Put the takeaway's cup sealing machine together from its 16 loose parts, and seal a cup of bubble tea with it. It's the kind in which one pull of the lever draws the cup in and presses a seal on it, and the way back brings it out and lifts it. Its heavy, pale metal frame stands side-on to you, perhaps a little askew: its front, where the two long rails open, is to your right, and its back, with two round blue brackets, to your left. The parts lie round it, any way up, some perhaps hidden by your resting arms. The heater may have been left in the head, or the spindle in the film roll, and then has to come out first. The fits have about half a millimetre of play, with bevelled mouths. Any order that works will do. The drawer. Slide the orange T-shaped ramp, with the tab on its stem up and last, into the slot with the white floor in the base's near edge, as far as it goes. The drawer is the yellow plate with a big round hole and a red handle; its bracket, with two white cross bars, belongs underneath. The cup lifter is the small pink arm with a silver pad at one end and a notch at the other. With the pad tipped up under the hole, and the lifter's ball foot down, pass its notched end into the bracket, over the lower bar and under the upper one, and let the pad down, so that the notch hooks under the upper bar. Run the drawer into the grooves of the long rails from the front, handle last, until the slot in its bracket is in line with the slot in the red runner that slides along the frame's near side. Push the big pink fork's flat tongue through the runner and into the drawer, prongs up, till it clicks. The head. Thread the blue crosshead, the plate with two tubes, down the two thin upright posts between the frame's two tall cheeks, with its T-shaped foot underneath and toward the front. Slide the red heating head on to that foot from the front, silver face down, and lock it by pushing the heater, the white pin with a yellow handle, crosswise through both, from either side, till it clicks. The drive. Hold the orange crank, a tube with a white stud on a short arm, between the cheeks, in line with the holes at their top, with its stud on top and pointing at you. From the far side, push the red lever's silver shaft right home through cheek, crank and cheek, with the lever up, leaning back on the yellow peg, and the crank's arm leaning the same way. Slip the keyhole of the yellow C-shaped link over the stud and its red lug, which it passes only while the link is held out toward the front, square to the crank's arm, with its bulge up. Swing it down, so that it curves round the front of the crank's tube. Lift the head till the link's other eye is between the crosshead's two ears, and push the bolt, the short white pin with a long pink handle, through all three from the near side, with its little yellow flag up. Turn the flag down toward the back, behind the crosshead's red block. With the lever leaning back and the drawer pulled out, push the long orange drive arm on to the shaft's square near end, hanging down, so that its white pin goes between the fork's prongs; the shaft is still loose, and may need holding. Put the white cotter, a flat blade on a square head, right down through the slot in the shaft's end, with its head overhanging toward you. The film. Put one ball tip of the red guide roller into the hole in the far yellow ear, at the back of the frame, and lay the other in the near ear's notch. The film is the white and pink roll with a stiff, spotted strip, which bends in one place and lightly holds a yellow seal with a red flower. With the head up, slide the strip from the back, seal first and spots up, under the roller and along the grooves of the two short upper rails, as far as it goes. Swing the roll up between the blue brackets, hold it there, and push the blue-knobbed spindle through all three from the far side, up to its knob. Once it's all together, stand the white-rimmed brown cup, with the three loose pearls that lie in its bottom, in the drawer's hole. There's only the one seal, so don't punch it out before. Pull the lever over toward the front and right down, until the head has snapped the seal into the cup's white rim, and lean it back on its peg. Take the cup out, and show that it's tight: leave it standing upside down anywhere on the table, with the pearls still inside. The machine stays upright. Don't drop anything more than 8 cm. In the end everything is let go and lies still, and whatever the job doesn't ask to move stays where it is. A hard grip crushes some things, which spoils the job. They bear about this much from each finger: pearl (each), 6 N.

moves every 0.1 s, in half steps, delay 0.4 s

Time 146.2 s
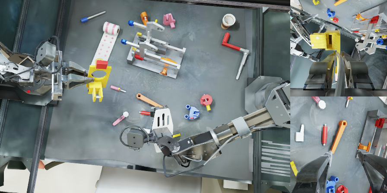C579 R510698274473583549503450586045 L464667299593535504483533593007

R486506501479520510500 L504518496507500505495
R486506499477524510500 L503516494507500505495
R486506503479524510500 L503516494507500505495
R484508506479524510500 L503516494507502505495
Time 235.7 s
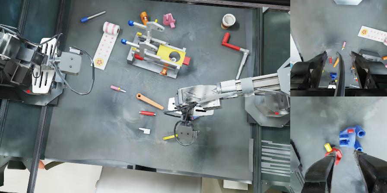C579 R551713279536593492408537515030 L442669299523597496508502600049

hold
R504506502
R506512499
R506516499
R506512499
R504512500
R506514499
R506516499
R508512499
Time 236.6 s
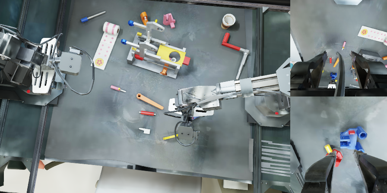C579 R551714279537593492408537515030 L442669299523597496508502600049

R506512499
R508514499
R506516499502498498500
R506512499
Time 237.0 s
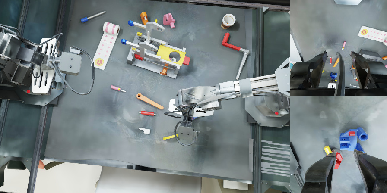C579 R552716279537593492408537515030 L442669299523597496508502600049

R506512499
R506514499
R508516501
R506512501
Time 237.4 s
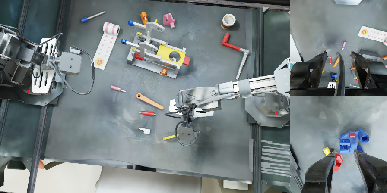C579 R552718279537592492409538515030 L442669299523597496508502600049

R506510499
R506514501
R508516501
R506512501
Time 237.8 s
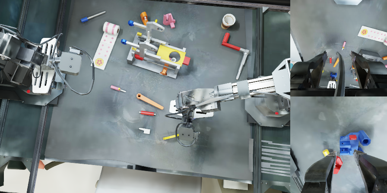C579 R553720279537592493409538515030 L442669299523597496508502600049

R504506502
R504504500
R502504500
R504502502
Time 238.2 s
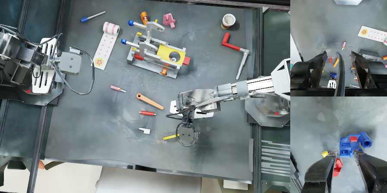C579 R554722279537592493409538515030 L442669299523597496508502600049

hold
hold
hold
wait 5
R500500500500500500470
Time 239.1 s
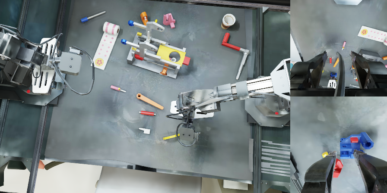C579 R554722279538592493409538515030 L442669299523597496508502600049

R498500500500500500470
R498498500500500500480
R498498500500500500480
R500500500500500500480
hold
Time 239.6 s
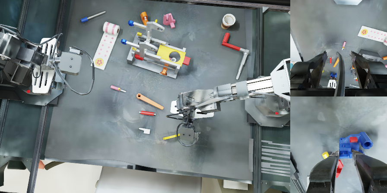C579 R554723279538592493409538515020 L442669299523597496508502600049

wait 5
R500480500
R500460500
R492430503499500508490
R482410504498498516490
R470390519499500526490
R461378534497502532490
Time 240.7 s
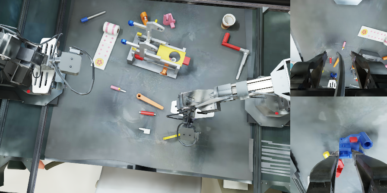C579 R555721279539592493409540514020 L442669299523597496508502600049

R453378551499506534490
R448380566499510532490
R443390576501512530490
R440396584503514528490
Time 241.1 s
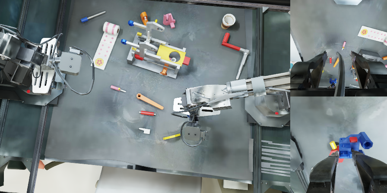C579 R552704280528596493405529512020 L442669299523597496508502600049

R437404591505516526490
R433410597504516524490
R441430590506514518490
R450448581505514514490
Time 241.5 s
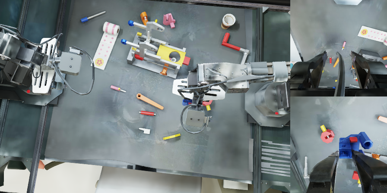C579 R543686292511599492402513517020 L442669299523597496508502600049

R453456575505512512490
R465468556503508508490
R466474558503508506490
R460476564503508508490
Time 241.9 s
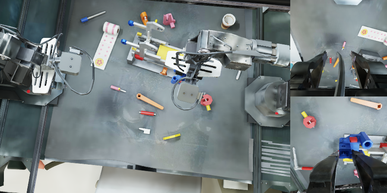C579 R534673306499600494403501525020 L442669299523597496508502600049

R455472577505508508490
R468478562505508508490
R468486562503506506490
R461492568504504504490
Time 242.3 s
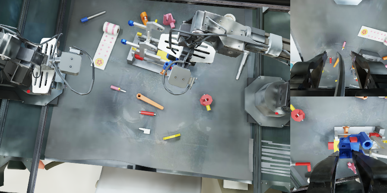C579 R527668315496600496404497528020 L442669299523597496508502600049

R459496574504506502490
R470496563504506502490
R479506548502504500490
R486516540500502496490
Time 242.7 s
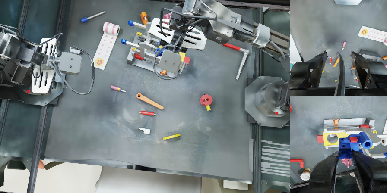C579 R521666325494600498405494530020 L442669299523597496508502600049

R487520533500500496490
R491516531500500496490
R493510527
R494506525500502498490
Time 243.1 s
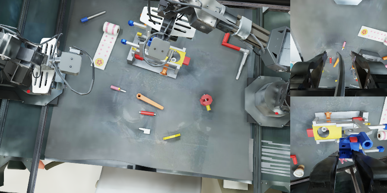C579 R516669333496600499405496531020 L442669299523597496508502600049

R494502523
R496502522500502500490
R498504522502502498490
R499508526
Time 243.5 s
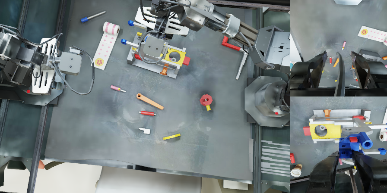C579 R515673335499600498404500529020 L442669299523597496508502600049

R499510526
R498508522
R500506520
R500502518
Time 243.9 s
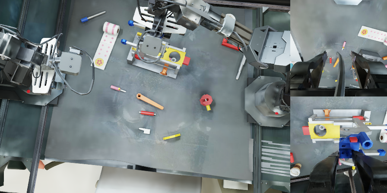C579 R514673336501600498404501528020 L442669299523597496508502600049

R500502518
R500504516
R500502516
R500504516
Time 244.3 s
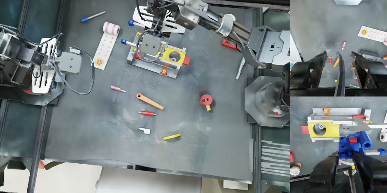C579 R514674337501600498404501528020 L442669299523597496508502600049

R500502516
R502502518
R502504516
R500502518
R502502516
R500504520506508497490
R500508524511510491490
R500506524515512488490
R501508526517514488490
R500510524513512493490
R502510524508510497490
R503512526504508500490
R502512524504508500490
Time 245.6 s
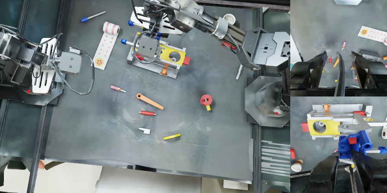C579 R513674337506600505405505531020 L442669299523597496508502600049

R502510524504508500490
R502512524502508500490
R502510522502508498490
R502512522502506498490
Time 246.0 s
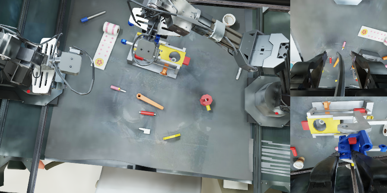C579 R513673337507599507405505532020 L442669299523597496508502600049

R504510522502506500490
R504512520502506500490
R502510520502506500490
R502510520502506500490
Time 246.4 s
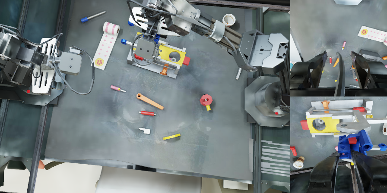C579 R513673338507599507406505532020 L442669299523597496508502600049

R504512520502506498490
R504516522500508498490
R504520522502508498490
R505524526502508498490
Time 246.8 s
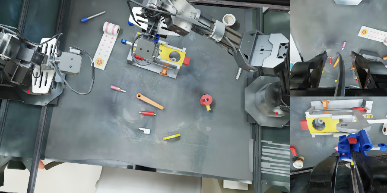C579 R513673338507599508406504533020 L442669299523597496508502600049

R505528526502508498490
R505530528502508498490
R505534528502510498490
R505538530502510498490
R500500500500500500490
R500500500
R500504502
